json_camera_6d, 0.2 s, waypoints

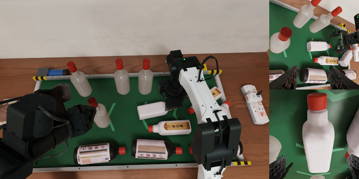R 132 48 772, -19 50 84, 20 86 -47, 81. L -132 64 497, 37 -26 89, 84 -31 -44, 43. Camera 843, -2 -48 -88
{"right": {"position": [0.132, 0.048, 0.772], "rotation": [0.962, -0.083, 0.261, 0.201, 0.860, -0.469], "gripper": 0.081}, "left": {"position": [-0.132, 0.064, 0.497], "rotation": [-0.386, -0.917, -0.101, 0.844, -0.306, -0.441], "gripper": 0.043}}

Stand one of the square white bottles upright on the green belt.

{"right": {"position": [0.121, 0.069, 0.792], "rotation": [0.961, -0.083, 0.264, 0.205, 0.853, -0.479], "gripper": 0.080}, "left": {"position": [-0.132, 0.064, 0.497], "rotation": [-0.386, -0.917, -0.101, 0.844, -0.306, -0.441], "gripper": 0.044}}
